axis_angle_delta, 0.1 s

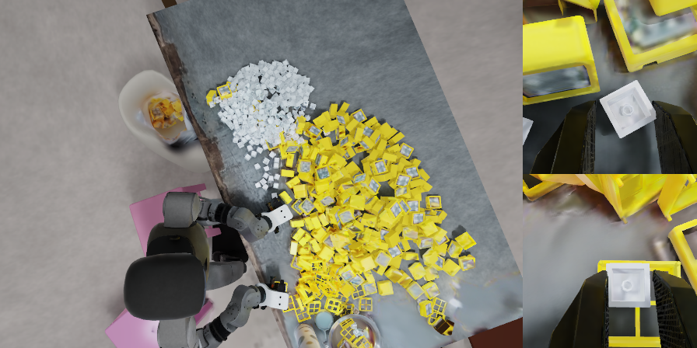R 264 -129 38, 68 -7 -73, -9 -100 1, 18. L 274 129 28, 58 34 -74, 50 -86 -1, 24. Camera 197 158 1062, 0 9 -100, 100 1 0

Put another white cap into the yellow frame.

right position: 0.0 0.1 -0.6; rotation: 0.33 -0.78 0.53 0.4; gripper: 1.1
left position: -0.3 -0.2 2.5; rotation: -0.05 -0.09 -1.00 6.8; gripper: 1.2
